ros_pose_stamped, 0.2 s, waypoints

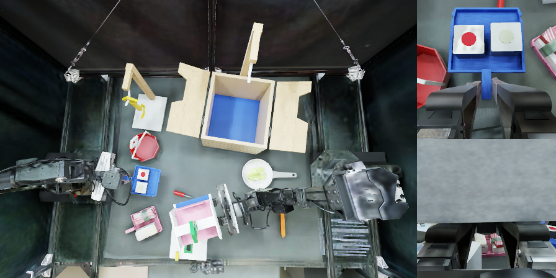R -122 44 180, -26 95 17, 96 27 0, 22. L -3 305 90, -9 -52 -85, -99 16 1, 11. Camera -1 1 881, 17 2 -98, 0 -100 -2
right_pose: {position: {x: -0.1221, y: 0.0440, z: 0.1798}, orientation: {x: -0.391, y: -0.514, z: -0.462, w: 0.607}}
right_gripper: {position: 0.0216}
left_pose: {position: {x: -0.0027, y: 0.3049, z: 0.0900}, orientation: {x: 0.625, y: -0.731, z: 0.175, w: 0.209}}
left_gripper: {position: 0.0105}

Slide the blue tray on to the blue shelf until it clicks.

right_pose: {position: {x: -0.1229, y: 0.0437, z: 0.1791}, orientation: {x: -0.392, y: -0.513, z: -0.462, w: 0.608}}
right_gripper: {position: 0.0007}
left_pose: {position: {x: -0.0012, y: 0.3002, z: 0.1772}, orientation: {x: 0.636, y: -0.722, z: 0.180, w: 0.206}}
left_gripper: {position: 0.0000}
